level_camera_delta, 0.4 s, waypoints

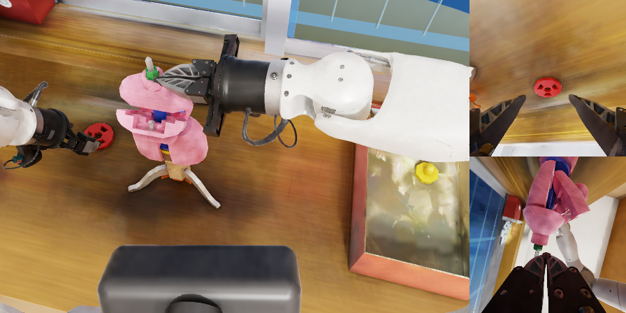R -105 485 401, -95 17 25, -20 24 -95, 0. L -335 796 504, 27 87 42, -84 0 54, 82. Camera 854, -1 87 49, 100 1 0

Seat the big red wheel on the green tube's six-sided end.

R492510477515516506500 L500500500500500500501
